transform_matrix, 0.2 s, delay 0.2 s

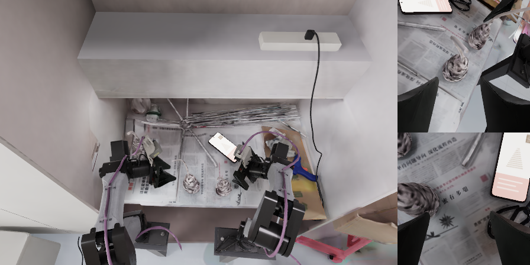R 250 -167 82, 34 70 -63, 90 -43 2, 86. L 195 97 163, 36 -88 -32, -82 -46 33, 59. Camera -129 -23 977, 52 3 -85, 7 -100 1
right matrix: 0.255 0.904 0.344 0.250 0.571 -0.428 0.701 -0.167 0.780 0.018 -0.625 0.082; gripper: 0.086
left matrix: 0.439 -0.822 0.362 0.195 -0.143 -0.462 -0.876 0.097 0.887 0.333 -0.321 0.163; gripper: 0.059

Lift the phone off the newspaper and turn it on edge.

right matrix: 0.533 0.799 0.276 0.337 0.696 -0.601 0.394 -0.158 0.481 -0.018 -0.876 0.062; gripper: 0.087
left matrix: 0.579 -0.587 0.566 0.238 -0.238 -0.786 -0.571 0.154 0.780 0.196 -0.594 0.192
